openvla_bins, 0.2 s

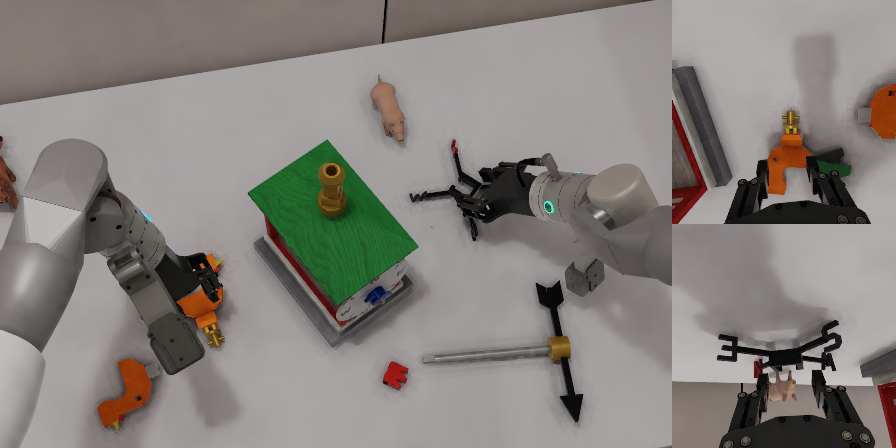R 177 -45 1130, -47 -12 88, -70 66 -28, 42. L -164 91 1036, 26 45 86, -87 49 1, 37. Camera 1065, 0 -39 -92

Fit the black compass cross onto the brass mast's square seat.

125 127 137 128 130 130 149 128 128 128 128 128 128 133
